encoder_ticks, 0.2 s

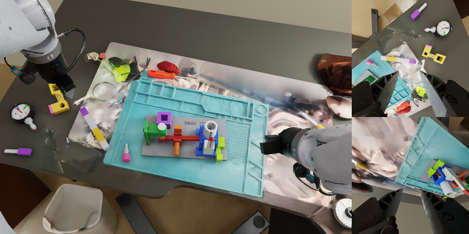R joints 53 -79 -88 -128 -28 16 1, 406 -158 157, 51 21 -83, -37 93 1, 35. L joints -41 -57 88 -75 89 -34 47, 455 393 169, -1 0 -100, 62 78 -1, 46. Camera 83 40 790, 47 7 -88, 16 -99 0
2653,1146,1047,588,1724,2229,2060,35,1587,1400,3046,1199,3064,1657,2581,46

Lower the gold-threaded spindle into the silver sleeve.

2626,1172,978,625,1645,2258,2003,47,1587,1400,3046,1199,3064,1657,2581,46
